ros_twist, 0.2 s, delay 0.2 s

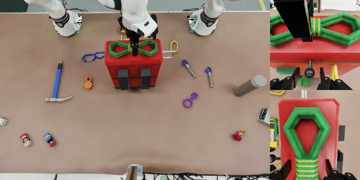R 413 11 375, 0 -1 -100, 100 8 0, 74. L 311 -1 342, 61 5 -79, 6 -100 -2, 46. Camera 863 31 1039, -33 -2 -94, -1 100 -2

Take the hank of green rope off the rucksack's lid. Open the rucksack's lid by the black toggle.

right_twist: {linear: {x: 0.000, y: 0.003, z: -0.001}, angular: {x: 0.00, y: 0.00, z: 0.00}}
right_gripper: {position: 0.074}
left_twist: {linear: {x: -0.001, y: -0.002, z: 0.001}, angular: {x: 0.00, y: 0.00, z: 0.00}}
left_gripper: {position: 0.046}
